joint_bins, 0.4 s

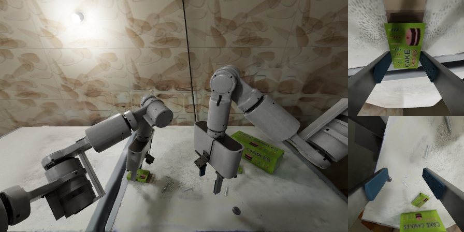R joints -1 96 40 -64 68 125 -54, 392 -111 103, 0 0 -100, 89 46 0, 65. L joints -161 -115 144 -45 -36 117 45, 501 159 25, 3 25 -97, -98 18 2, 51. Torso joints 87. Base. Camera 50 1 504, 90 0 -44, 0 -100 -1

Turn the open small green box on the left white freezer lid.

128 128 128 128 128 128 128 174 128 128 128 128 129 128 128 178 128 128 128 128
